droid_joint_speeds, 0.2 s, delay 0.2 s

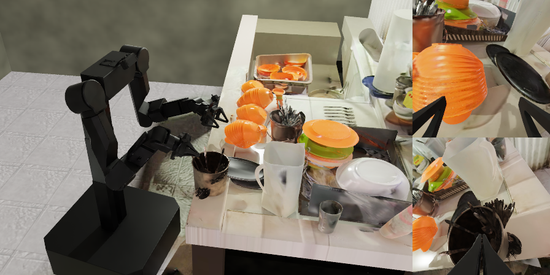R joints -23 7 1 -120 -25 -22 84, 476 -186 215, 81 31 -51, 6 -89 -44, 1. L joints 0 -12 6 113 29 -7 -46, 442 230 105, 91 -26 -33, -20 -96 21, 92. Camera 965 -1397 1189, -29 77 -56, 94 35 0

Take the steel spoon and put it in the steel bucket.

[-0.32, 0.28, 0.01, 0.24, -1.00, -0.24, 0.00, 1.00, 0.15, -0.25, 0.15, -0.16, 1.01, -0.32, -0.18, 0.17]
